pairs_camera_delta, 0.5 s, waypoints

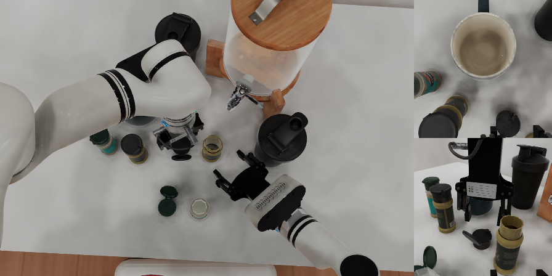R 50 58 830, -53 -47 70, 77 -62 16, 56. L -53 -2 818, -3 24 97, 88 -46 14, 54. Camera 865, 3 -24 -97

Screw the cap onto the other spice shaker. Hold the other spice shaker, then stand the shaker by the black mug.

R: position x=-39 y=-33 z=+22 rotation rx=+0.4 ry=-0.5 rz=-0.4 grip=+1 | L: position x=+0 y=+17 z=+50 rotation rx=-0.4 ry=+0.0 rz=-0.1 grip=-1
